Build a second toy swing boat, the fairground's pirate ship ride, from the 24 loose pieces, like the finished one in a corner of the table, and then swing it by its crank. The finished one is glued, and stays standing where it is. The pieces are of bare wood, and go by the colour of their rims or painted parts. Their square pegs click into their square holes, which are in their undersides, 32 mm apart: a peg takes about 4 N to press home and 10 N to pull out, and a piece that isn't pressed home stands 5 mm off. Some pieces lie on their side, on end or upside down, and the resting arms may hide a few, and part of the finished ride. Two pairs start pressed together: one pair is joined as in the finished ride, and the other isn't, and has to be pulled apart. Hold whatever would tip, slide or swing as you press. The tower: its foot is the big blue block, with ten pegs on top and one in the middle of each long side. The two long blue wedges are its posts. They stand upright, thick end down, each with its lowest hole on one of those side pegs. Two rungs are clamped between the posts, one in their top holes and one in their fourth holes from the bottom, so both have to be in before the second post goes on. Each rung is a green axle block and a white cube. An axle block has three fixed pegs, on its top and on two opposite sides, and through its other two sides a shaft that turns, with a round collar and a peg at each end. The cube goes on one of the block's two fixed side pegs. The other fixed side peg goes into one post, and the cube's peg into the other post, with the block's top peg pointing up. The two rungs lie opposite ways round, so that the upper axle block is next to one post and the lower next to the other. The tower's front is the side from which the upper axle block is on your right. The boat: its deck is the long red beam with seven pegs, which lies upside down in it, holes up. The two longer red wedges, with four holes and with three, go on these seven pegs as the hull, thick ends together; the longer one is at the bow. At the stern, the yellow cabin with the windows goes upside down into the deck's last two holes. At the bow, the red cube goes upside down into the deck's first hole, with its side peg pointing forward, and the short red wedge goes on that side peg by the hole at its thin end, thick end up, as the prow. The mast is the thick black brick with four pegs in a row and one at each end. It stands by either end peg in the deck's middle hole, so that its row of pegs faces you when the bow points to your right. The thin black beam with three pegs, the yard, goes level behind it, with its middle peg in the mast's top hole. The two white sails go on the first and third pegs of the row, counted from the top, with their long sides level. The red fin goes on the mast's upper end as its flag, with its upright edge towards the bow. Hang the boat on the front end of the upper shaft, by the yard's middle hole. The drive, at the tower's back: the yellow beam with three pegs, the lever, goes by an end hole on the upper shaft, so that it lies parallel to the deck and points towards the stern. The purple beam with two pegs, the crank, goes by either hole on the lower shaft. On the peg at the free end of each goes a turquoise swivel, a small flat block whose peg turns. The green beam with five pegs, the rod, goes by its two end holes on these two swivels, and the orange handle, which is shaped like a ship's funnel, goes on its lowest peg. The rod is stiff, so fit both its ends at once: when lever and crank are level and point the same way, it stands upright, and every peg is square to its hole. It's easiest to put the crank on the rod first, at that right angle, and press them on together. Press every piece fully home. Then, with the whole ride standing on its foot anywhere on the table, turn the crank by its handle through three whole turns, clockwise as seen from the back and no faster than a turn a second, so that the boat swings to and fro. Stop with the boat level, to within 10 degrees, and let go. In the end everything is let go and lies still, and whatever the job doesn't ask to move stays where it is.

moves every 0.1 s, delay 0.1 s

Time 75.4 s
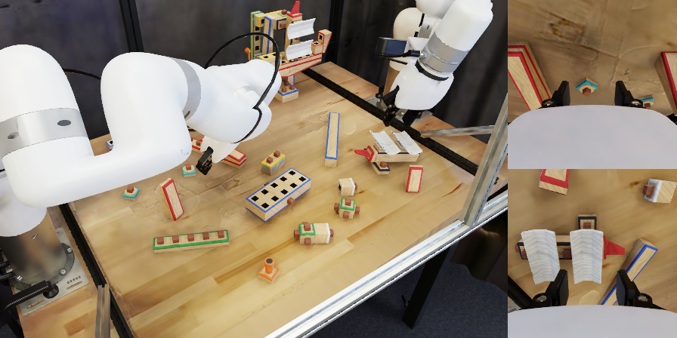C540 R584638463478596519404482477050e626535546 L469655440457587525447499415057e434560346

L481491435511503516500
L483495449508503511500
L485500462505502507500
L483508486502500504500
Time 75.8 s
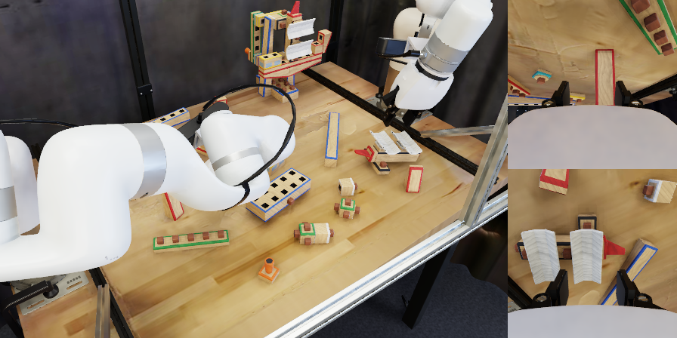C540 R584638463478596519404482477050e626535546 L463653418443573537445500416057e423567329

L484516504
L488511506
L494503501
hold
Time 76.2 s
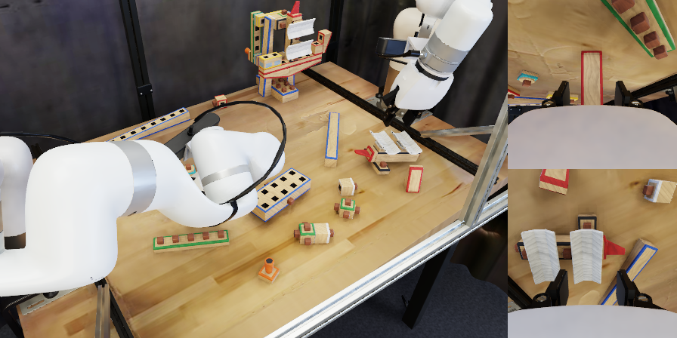C540 R584638463478596519404482477050e626535546 L457657415441571538445499416057e420568327

hold
Le499488508
Le498476518
L500501499e498471523
L500502498e498473525
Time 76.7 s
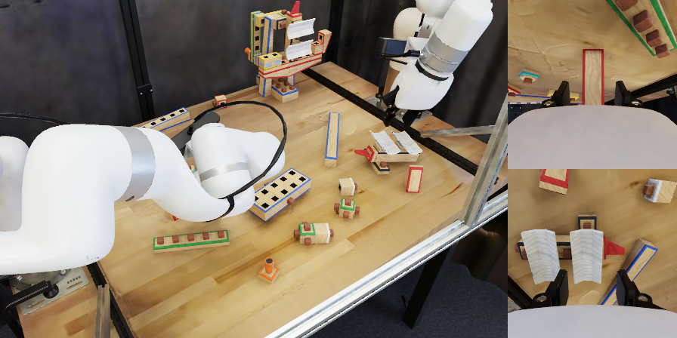C540 R584638463478596519404482477050e626535546 L457656416441570539445500416057e420563331

L500502498e498474526
L500502497e497476527
L500501498e497477528
L500501498e497478530
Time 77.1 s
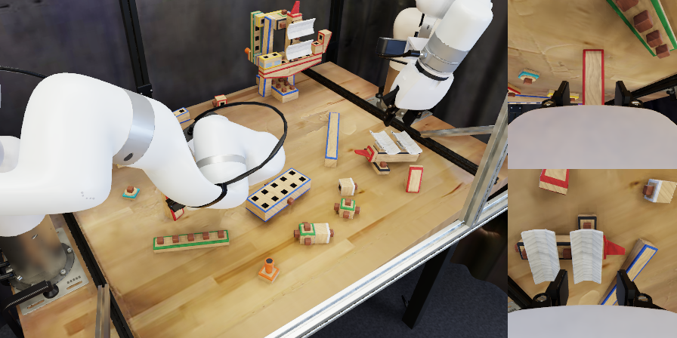C540 R584638463478596519404482477050e626535546 L457656416440570539445500416057e420553342

L500502498e497480531
L500502497e497482532
L500501497e497484532
L500501497e497485533
